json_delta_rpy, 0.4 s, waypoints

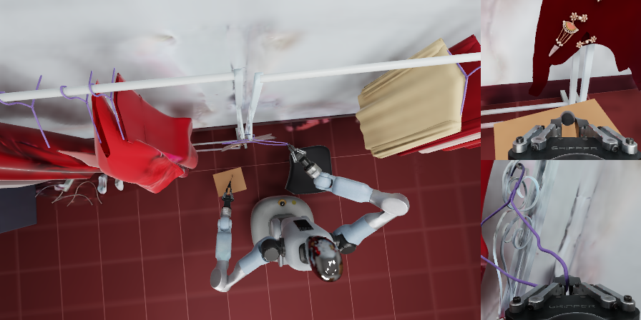R 581 46 912, 79 61 -1, 59 -76 26, 6. L 336 427 483, 82 -16 -55, -18 -98 1, 19. Camera 455 341 2154, 5 -1 -100, -10 -100 1

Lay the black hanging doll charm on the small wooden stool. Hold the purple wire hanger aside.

{"right": {"position": {"x": 0.0, "y": -0.1, "z": 0.0}, "rotation": {"roll": 0.0, "pitch": 0.1, "yaw": -0.1}, "grip": 0.00}, "left": {"position": {"x": -10.4, "y": 3.5, "z": -50.9}, "rotation": {"roll": 0.2, "pitch": 0.1, "yaw": 0.1}, "grip": 0.12}}
